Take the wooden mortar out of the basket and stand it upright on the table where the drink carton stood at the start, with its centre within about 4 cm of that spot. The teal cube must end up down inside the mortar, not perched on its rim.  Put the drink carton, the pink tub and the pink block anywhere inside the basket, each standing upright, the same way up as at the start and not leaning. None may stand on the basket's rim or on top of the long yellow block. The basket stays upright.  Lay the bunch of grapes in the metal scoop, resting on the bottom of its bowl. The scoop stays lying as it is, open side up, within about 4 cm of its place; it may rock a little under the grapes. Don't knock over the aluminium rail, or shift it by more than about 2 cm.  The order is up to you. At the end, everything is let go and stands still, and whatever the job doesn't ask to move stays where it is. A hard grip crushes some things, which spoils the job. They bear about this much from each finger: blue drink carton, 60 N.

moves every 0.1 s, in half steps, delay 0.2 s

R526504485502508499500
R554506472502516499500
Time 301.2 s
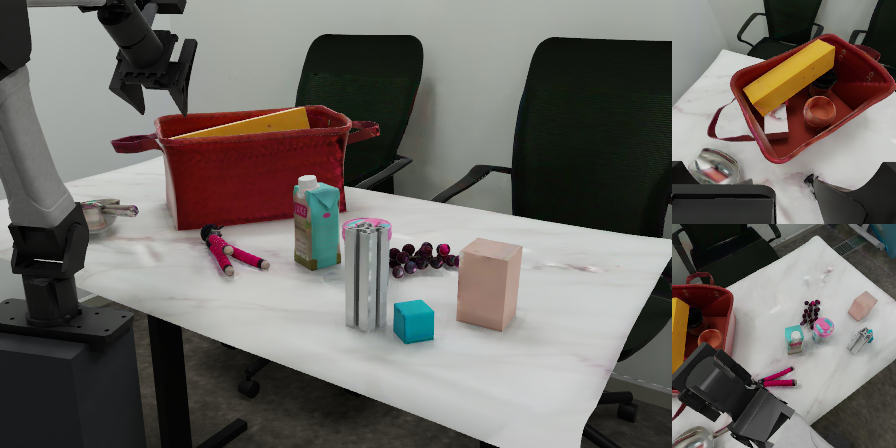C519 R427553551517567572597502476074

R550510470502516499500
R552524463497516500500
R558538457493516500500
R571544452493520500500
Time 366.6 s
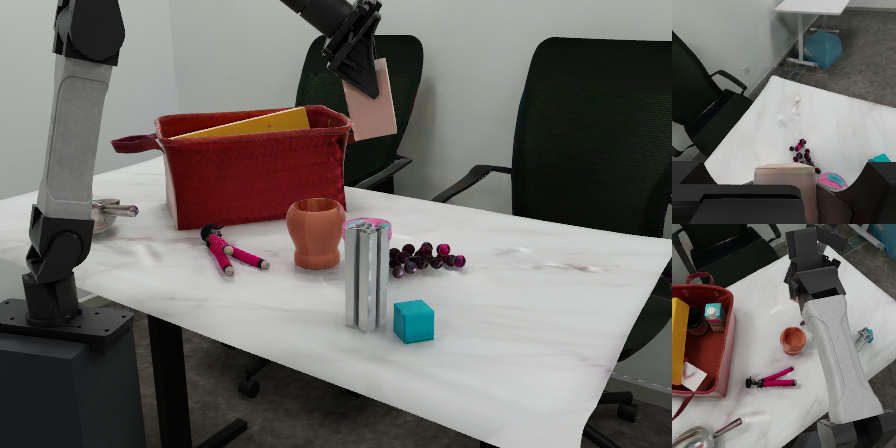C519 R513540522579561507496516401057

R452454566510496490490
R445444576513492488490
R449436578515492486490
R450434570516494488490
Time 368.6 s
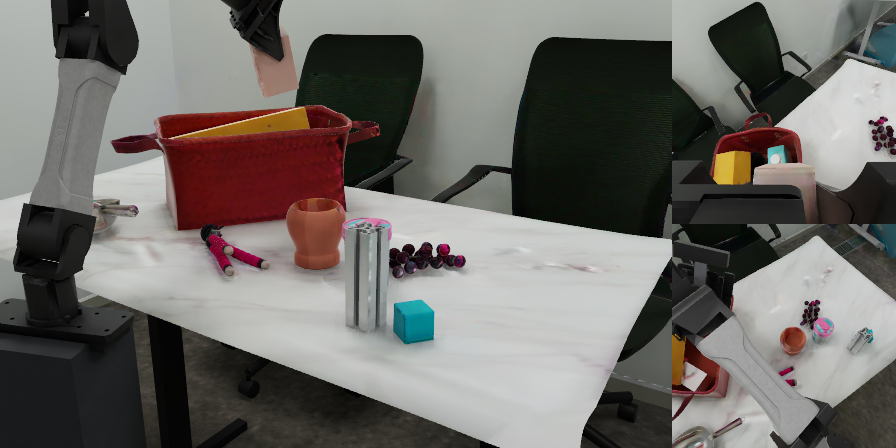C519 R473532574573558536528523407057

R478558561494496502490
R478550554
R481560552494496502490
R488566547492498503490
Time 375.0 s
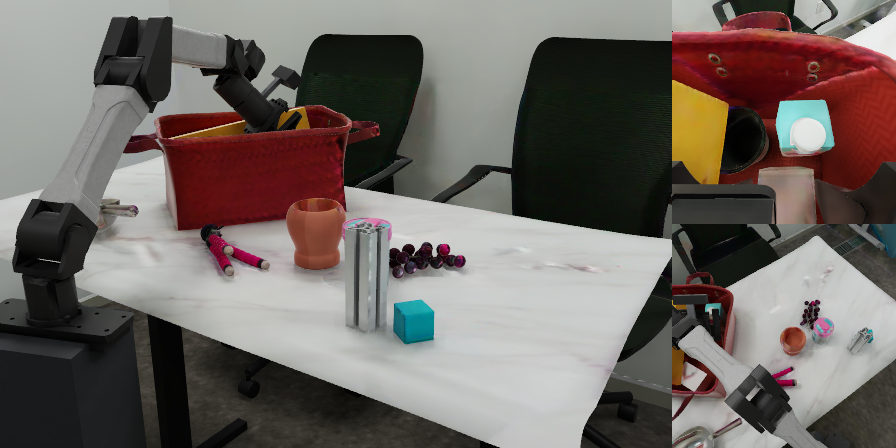C519 R471585593561574527538502408074

R474332475514494489500
R478354487517494490500
R475348476518492491500
R480356450512492493500
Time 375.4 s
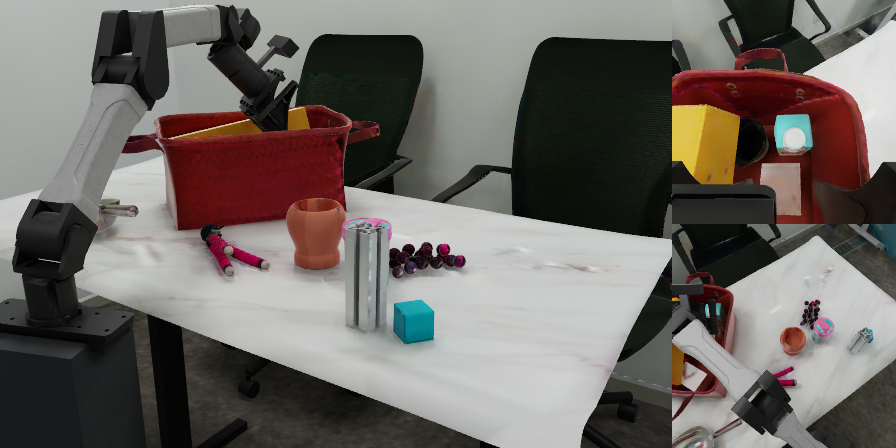C519 R470569591564572529539502408074

R485356424509492496500
R500376413509494498500
R509404408508496501500
R520444403501498504500
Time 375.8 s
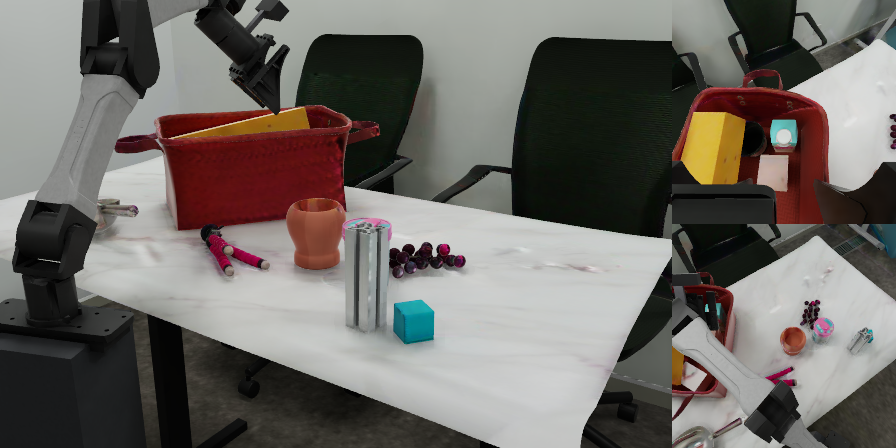C519 R468555584564570531541503409074

R511476434498496507500
R507494442497494510500
R508502434497494510500
R510498420498494511500
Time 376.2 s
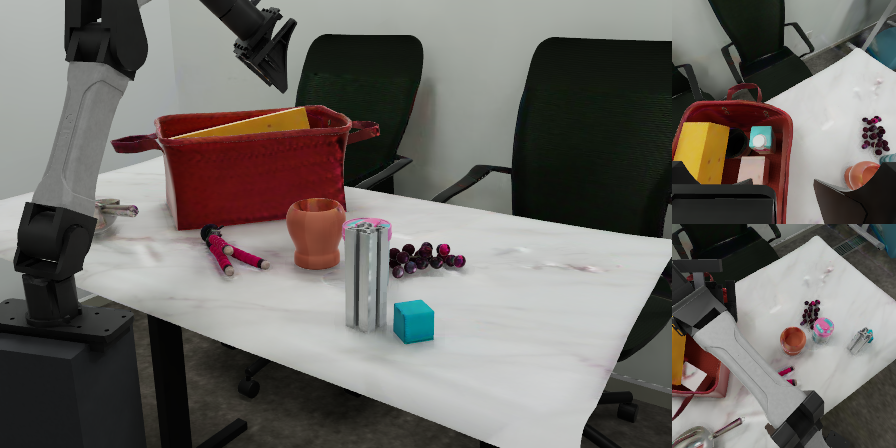C519 R474547571565570529539503408074

R509482436502496506500
R510480437504496505500
R511490434503496508500
R510504423500494510500
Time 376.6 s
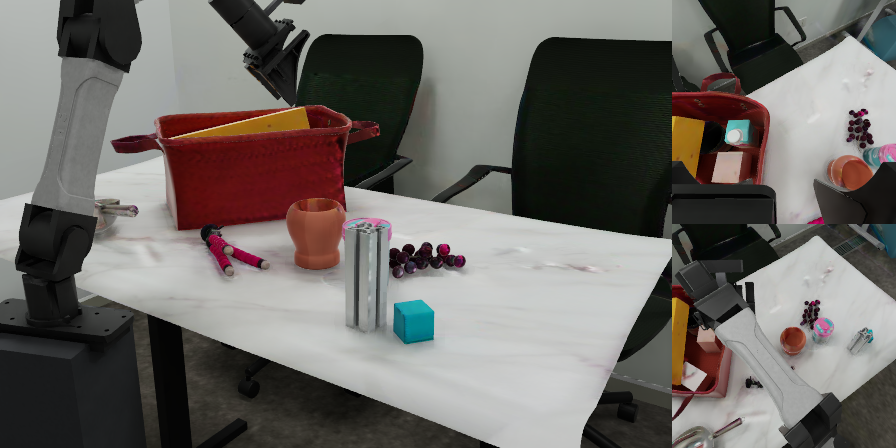C519 R478550560562574525537501407074

R507500440502494509500
R507500440500494507500
R506504438502494509500
R508510427502494509500
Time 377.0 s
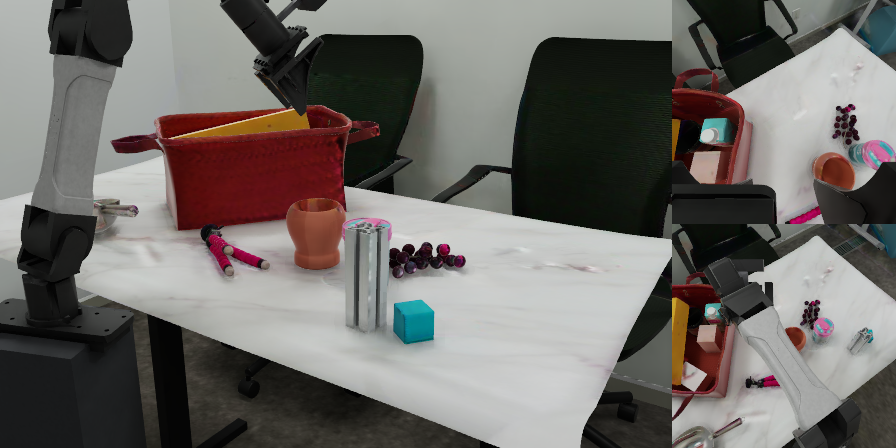C519 R483553550559577523536500407074

R504502442502494506500
R504502442502494506500
R504506439502492506500
R506514431502492509500
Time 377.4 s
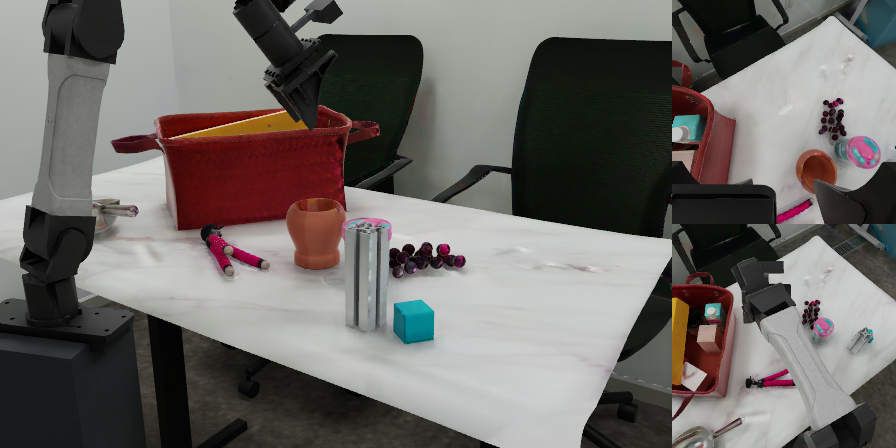C519 R488557538556580519535499406074

R504508442502494506500
R504510445504494505500
R503512440504492505500
R502518433503492508500
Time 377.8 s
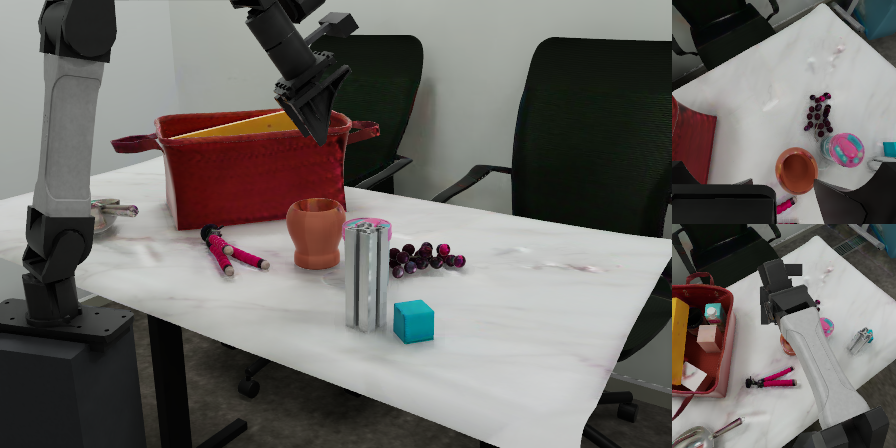C519 R491561528553583518534498406074

R501510444504494505500
R500512447504494505500
R502516446504492505500
R503522440502492506500
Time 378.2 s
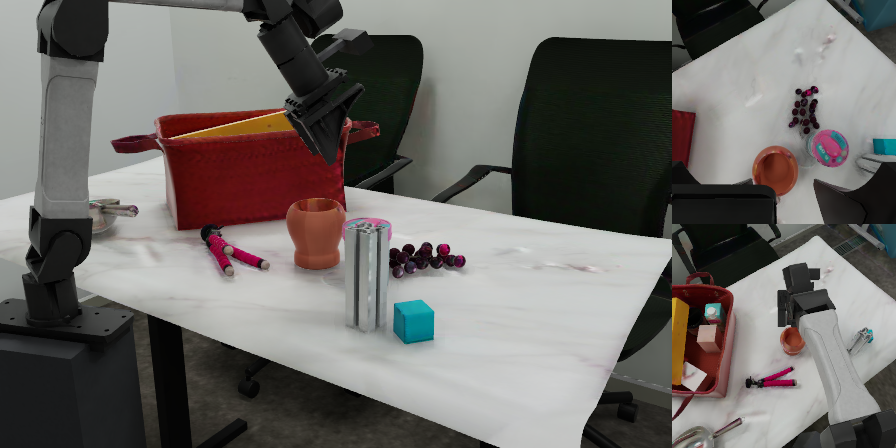C519 R495567517550585516533498406074

R500516450502494503500
R498520451502492503500
R498522454502492503500
R498524454504492505500
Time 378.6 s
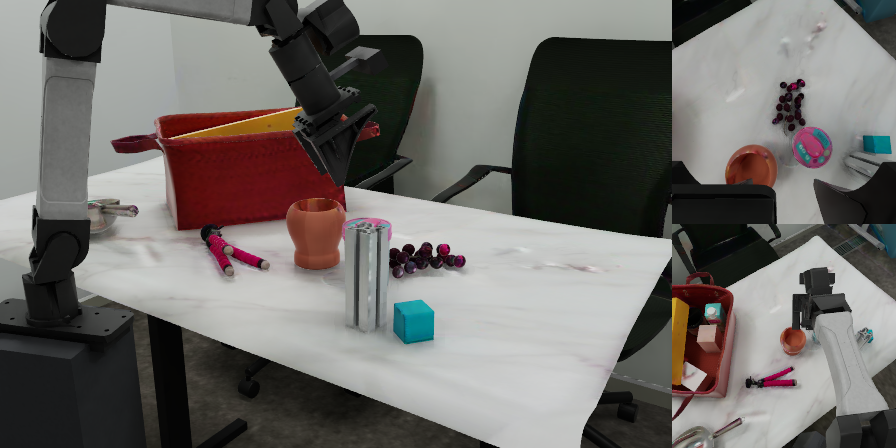C519 R498572507547587514533498406074

R498518457502494503500
R494510475504494502500
R491512484504492502500
R492514489504494502500
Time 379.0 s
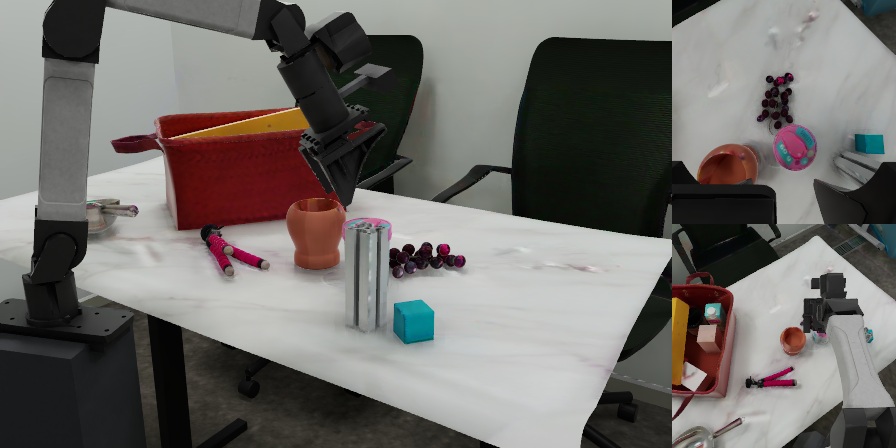C519 R500576500545588514533498406074

R489516486505494504500
R490514487504496505500
R490514490504496505500
R491516492504496505500
